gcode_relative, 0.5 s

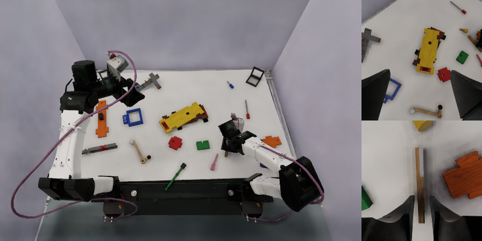R 218 -231 31, 49 -12 -86, -24 -97 0, 24. L 318 180 360, 61 -71 -37, -73 -68 10, 94. Camera -184 -1 961, 51 1 -86, 0 -100 -1

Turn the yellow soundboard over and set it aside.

T1 G91 G1 X20.8 Y35.1 Z30.0 A10.3 B-5.2 C-2.0 S25.0
